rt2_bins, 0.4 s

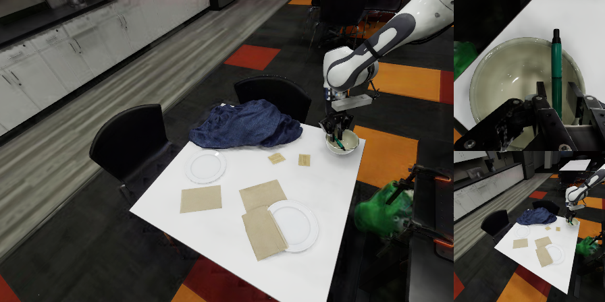R 452 -246 74, -29 34 -90, 76 65 1, 30. Camera 457 509 791, 40 -53 -75, -87 -48 -12

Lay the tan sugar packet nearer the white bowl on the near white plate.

0 134 122 146 127 127 128 134
